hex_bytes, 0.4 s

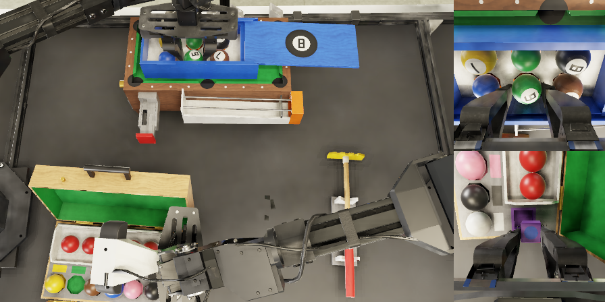R -88 707 65, -22 96 18, 6 -17 98, 21. L -63 636 392, -1 100 -4, 100 0 -2, 32. Camera 782, -1 95 33, 100 1 0

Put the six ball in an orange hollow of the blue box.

81A7E482B800800800FFF8007F68067F580B803420
